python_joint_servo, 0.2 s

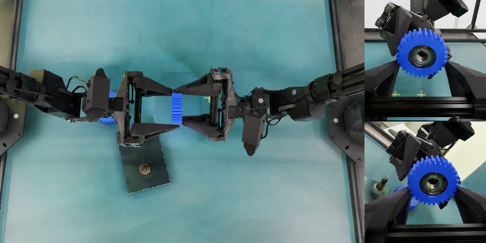R joints -2 16 51 -4 -68 -38, 5 -3 160, -2 100 2, 76 1 65, 54. L joints 0 13 53 1 -68 0, -5 16 156, -1 -100 0, -100 1 1, 62. Camera -173 11 805, 22 -3 -98, 1 -100 3
right.servo_j([-0.042, 0.277, 0.884, -0.062, -1.186, -0.666])
right.gripper.move(0.054)
left.servo_j([-0.006, 0.235, 0.933, 0.018, -1.180, 0.001])
left.gripper.move(0.062)

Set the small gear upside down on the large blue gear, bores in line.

right.gripper.move(0.013)
left.servo_j([-0.008, 0.230, 0.930, 0.015, -1.177, 0.002])
left.gripper.move(0.064)
